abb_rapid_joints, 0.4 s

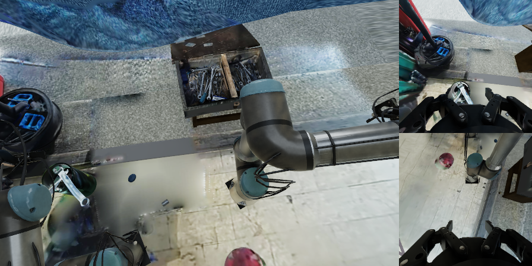R joints -25 -96 79 -64 -94 -24, -63 -709 419, 0 18 -98, 100 -1 0, 87. L joints 75 -118 105 -99 -90 -180, 400 348 414, 36 -10 -93, -24 -97 0, 88. Camera -24 -44 1083, 34 -18 -92, -47 -88 0
T_ROB_R: MoveAbsJ [-25.2,-96.0,79.0,-63.8,-94.5,-23.8], vmax, fine, tool0;
T_ROB_R: g_MoveTo 87.1;
T_ROB_L: MoveAbsJ [75.3,-117.6,105.0,-99.4,-89.8,-180.1], vmax, fine, tool0;
T_ROB_L: g_MoveTo 87.6;

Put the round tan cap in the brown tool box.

T_ROB_L: MoveAbsJ [75.9,-117.9,105.1,-99.0,-89.9,-179.9], vmax, fine, tool0;
T_ROB_L: g_MoveTo 87.3;
